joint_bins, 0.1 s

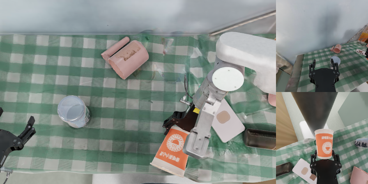R joints 69 35 -103 -97 5 -15 63, 230 -55 96, -43 29 -85, 38 92 12, 66. L joints 67 13 -35 -126 -29 -6 -32, 256 335 202, 92 -26 -30, -28 -96 -1, 70. Camera 124 55 928, 26 0 -97, -1 -100 0

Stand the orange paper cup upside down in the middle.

133 125 130 125 120 126 127 217 128 128 128 128 128 128 128 255
